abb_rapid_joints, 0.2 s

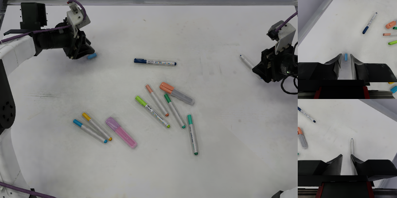R joints -15 104 62 -8 -37 -37, 436 -333 85, 66 45 -60, 57 -82 0, 26. L joints 2 128 91 -15 50 44, 520 205 66, 41 -75 -52, -87 -49 1, 32. Camera 4 1 802, 41 1 -91, 1 -100 -1
T_ROB_R: MoveAbsJ [-15.5,103.7,62.4,-8.0,-37.1,-36.7], vmax, fine, tool0;
T_ROB_R: g_MoveTo 25.8;
T_ROB_L: MoveAbsJ [1.6,127.9,90.5,-15.2,50.2,43.6], vmax, fine, tool0;
T_ROB_L: g_MoveTo 32.0;

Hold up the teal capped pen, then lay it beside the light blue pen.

T_ROB_R: MoveAbsJ [-10.8,92.6,52.3,-3.7,-30.6,-27.2], vmax, fine, tool0;
T_ROB_R: g_MoveTo 25.6;
T_ROB_L: MoveAbsJ [0.5,121.3,88.8,-26.4,54.0,51.4], vmax, fine, tool0;
T_ROB_L: g_MoveTo 32.6;
